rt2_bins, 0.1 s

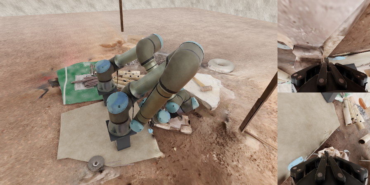R 272 -136 -127, 10 64 -76, 63 55 55, 0. L 322 -161 -133, -67 32 -67, -47 -88 5, 0. Camera -105 -828 732, 29 74 -60, 93 -36 0

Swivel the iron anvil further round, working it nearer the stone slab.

0 128 128 128 128 128 128 255 128 128 128 128 128 128 255
